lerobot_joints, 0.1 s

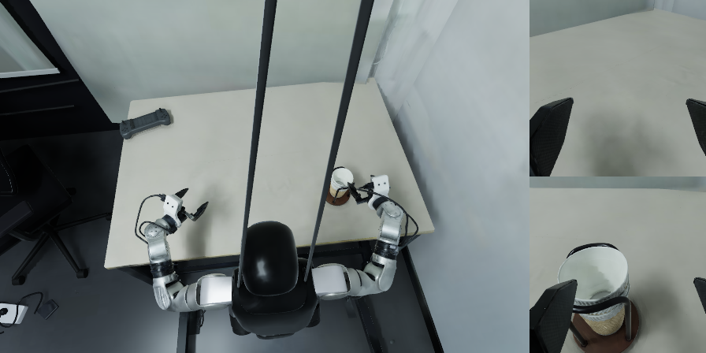R joints -9 -52 -34 1 36 42 39, 330 -329 149, 92 23 -31, 23 -97 -4, 81. L joints -10 49 26 -5 -36 30 -54, 317 221 160, 76 -62 -20, -63 -77 1, 82. Camera -131 16 1049, 49 -2 -87, -8 -100 -2
{"right_j1.pos": -9.5, "right_j2.pos": -51.6, "right_j3.pos": -34.2, "right_j4.pos": 1.0, "right_j5.pos": 36.4, "right_j6.pos": 42.4, "right_j7.pos": 39.5, "right_grip.pos": 99, "left_j1.pos": -10.1, "left_j2.pos": 48.8, "left_j3.pos": 26.2, "left_j4.pos": -5.2, "left_j5.pos": -36.0, "left_j6.pos": 29.7, "left_j7.pos": -53.8, "left_grip.pos": 99}

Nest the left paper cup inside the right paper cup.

{"right_j1.pos": -7.5, "right_j2.pos": -52.6, "right_j3.pos": -38.2, "right_j4.pos": 2.6, "right_j5.pos": 36.5, "right_j6.pos": 39.5, "right_j7.pos": 42.6, "right_grip.pos": 100, "left_j1.pos": -10.1, "left_j2.pos": 48.8, "left_j3.pos": 26.2, "left_j4.pos": -5.2, "left_j5.pos": -36.0, "left_j6.pos": 29.7, "left_j7.pos": -53.8, "left_grip.pos": 100}
